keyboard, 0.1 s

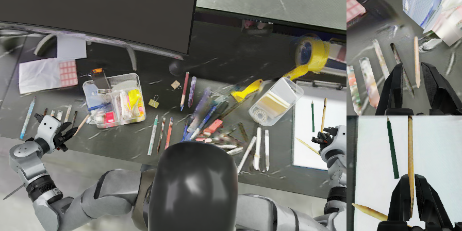R 491 725 102, 22 70 68, 96 -3 -28, 7. L -326 715 127, 39 70 60, 84 0 -55, 24. Camera 748, 0 98 22, 100 0 0

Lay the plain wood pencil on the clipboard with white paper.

R> a1 x7
